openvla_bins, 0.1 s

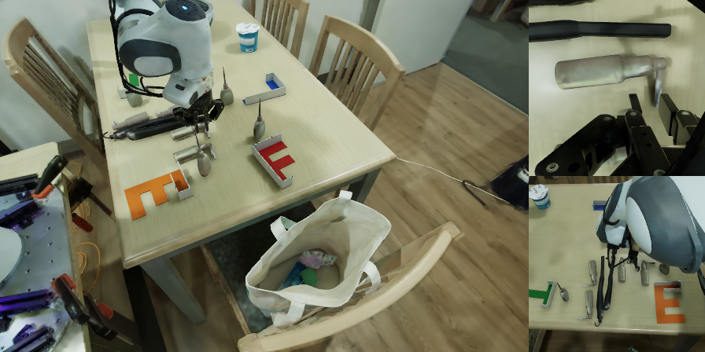R -181 -141 806, -11 47 87, 93 -27 26, 24. Camera 584, 0 -63 -78

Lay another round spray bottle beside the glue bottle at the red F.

128 129 131 128 128 128 70
